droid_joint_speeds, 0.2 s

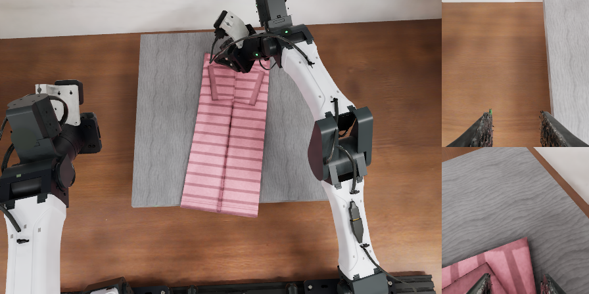R joints 14 147 136 -41 -38 -34, 576 9 138, 31 72 -62, 90 -44 -6, 34. L joints 9 70 62 -36 6 7, 352 292 253, 73 2 -68, 1 -100 -1, 33. Camera 24 24 911, 36 0 -93, -4 -100 -1

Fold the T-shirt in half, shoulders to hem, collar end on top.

[0.00, 0.02, 0.05, -0.05, 0.00, -0.02, 0.62, 0.08, -0.03, -0.02, 0.00, 0.05, 0.04, 0.62]
